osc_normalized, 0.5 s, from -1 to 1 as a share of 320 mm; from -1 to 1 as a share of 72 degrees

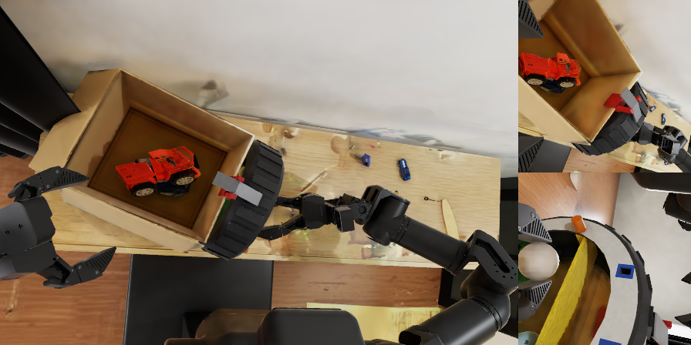R 245 -1 172, -24 95 -20, 96 27 12, 47. L 249 302 394, 28 -57 -77, -90 -44 0, 108. Camera 277 230 1019, 9 -27 -96, 8 -96 28

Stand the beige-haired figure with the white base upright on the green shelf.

[-0.020, 0.079, 0.002, 0.000, 0.000, 0.000, 0.99, 0.000, 0.000, 0.000, 0.000, 0.000, 0.000, -1.00]
